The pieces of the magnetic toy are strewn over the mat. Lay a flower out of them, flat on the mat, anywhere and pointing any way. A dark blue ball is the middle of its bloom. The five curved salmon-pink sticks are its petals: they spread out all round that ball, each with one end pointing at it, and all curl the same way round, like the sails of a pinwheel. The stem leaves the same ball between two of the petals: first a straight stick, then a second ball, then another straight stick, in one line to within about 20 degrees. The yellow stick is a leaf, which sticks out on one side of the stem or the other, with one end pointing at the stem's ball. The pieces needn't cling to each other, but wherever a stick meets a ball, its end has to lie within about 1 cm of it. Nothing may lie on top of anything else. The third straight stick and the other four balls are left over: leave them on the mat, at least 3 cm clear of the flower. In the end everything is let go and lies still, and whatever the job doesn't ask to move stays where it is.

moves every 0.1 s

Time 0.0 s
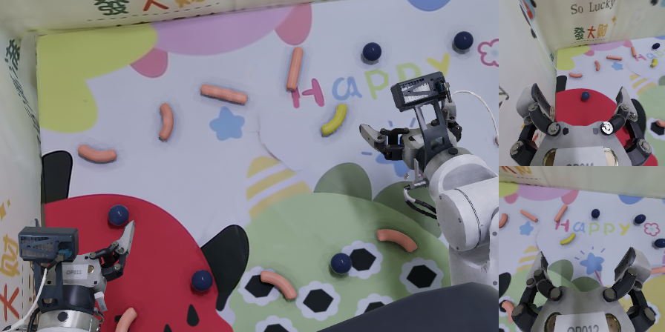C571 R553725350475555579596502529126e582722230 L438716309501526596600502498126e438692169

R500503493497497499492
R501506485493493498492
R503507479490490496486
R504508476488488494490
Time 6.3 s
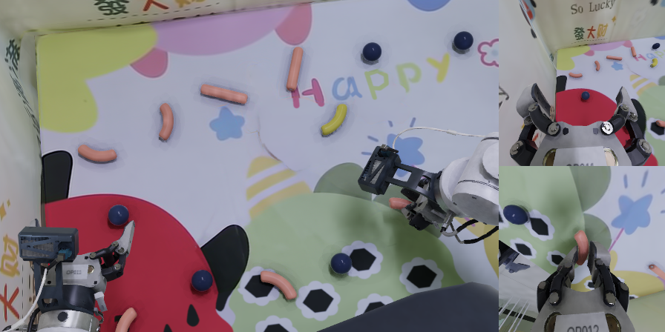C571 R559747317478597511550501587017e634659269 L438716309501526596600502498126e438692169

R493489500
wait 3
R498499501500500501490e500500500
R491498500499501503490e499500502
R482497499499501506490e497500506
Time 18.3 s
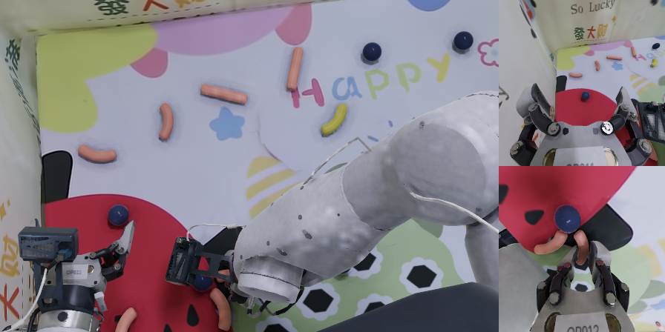C571 R489760291475597505523501597023e545631298 L438716309501526596600502498126e438692169

R500500500500500500509e505505503
hold
hold
hold
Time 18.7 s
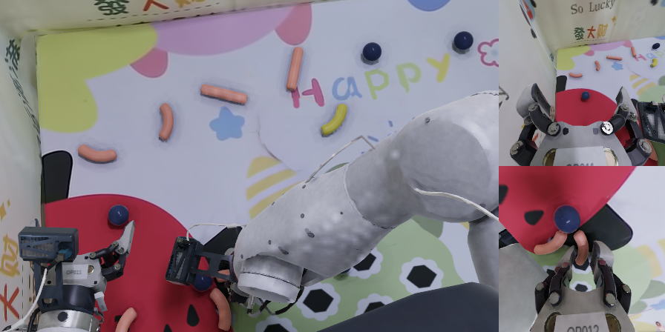C571 R489760291475597505524502597028e546631299 L438716309501526596600502498126e438692169

hold
R500484500
R500467500
R498458514505501503514
R498458526509501505514
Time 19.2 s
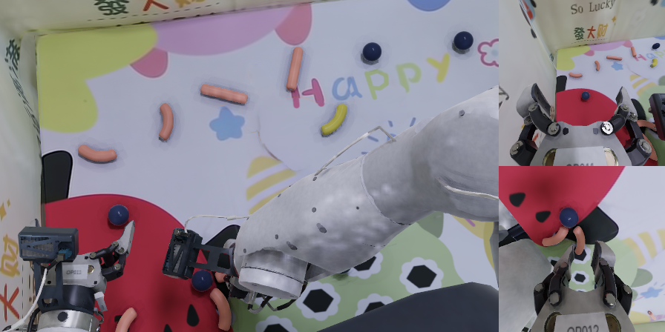C571 R488747294473596508524498597036e550623297 L438716309501526596600502498126e438692169

R499475519506500503509e516484497
R499491507e508497501
hold
hold
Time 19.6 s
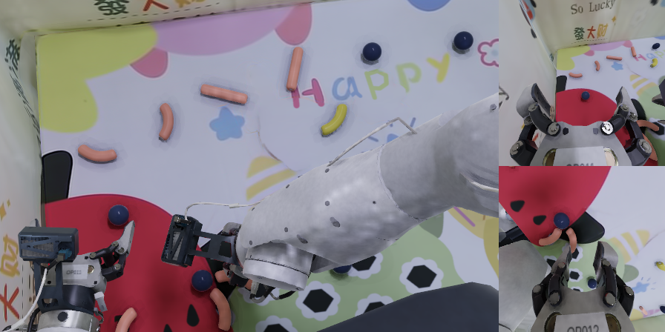C571 R488743297471595512524495597041e553620297 L438716309501526596600502498126e438692169

hold
R498500503e501502501
R494501512500501502500e501505502
R487503526501502504500e500508504
R485504541501502505500e500512505
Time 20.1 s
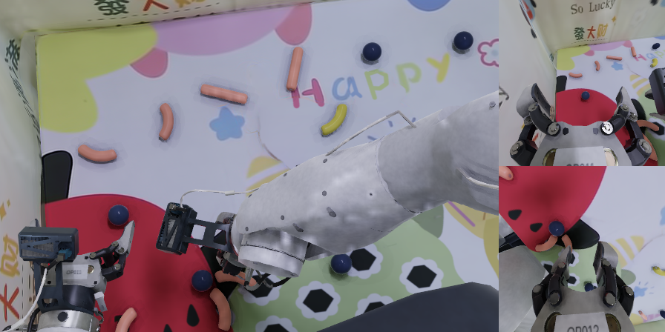C571 R484744304468594512525496597041e553622298 L438716309501526596600502498126e438692169

R484505552502502505500e500515507
R487505562503503505500e500519507
R491506568503503504500e499521507
R497505573505502503500e499522507
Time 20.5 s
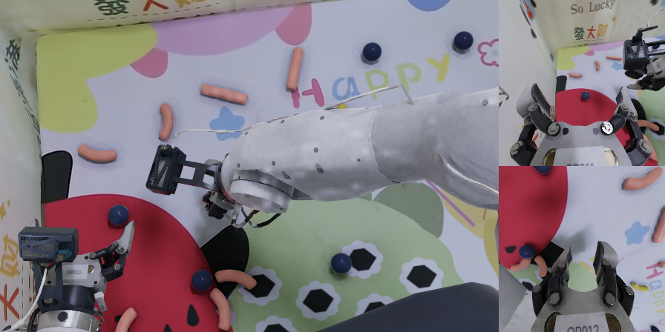C571 R478746328462591515526495596041e553629301 L438716309501526596600502498126e438692169

R503504574506501503500e500523507
R510504570505501501500e500523506
R517503567506501500500e500522505
R519502560506501499500e500520504
